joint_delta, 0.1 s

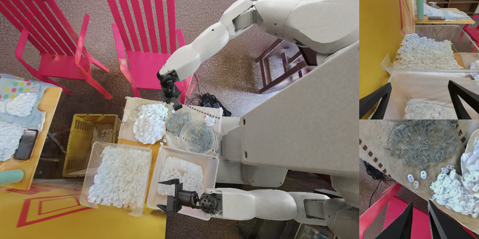R joints -22 -54 48 108 28 -9 81, 433 -222 97, -8 14 -99, 85 52 0, 24. L joints -31 3 2 -126 4 26 0, 446 240 180, 93 -1 -36, -1 -100 1, 89. Camera 371 77 875, 1 -24 -97, -100 -5 0

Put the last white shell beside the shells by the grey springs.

done
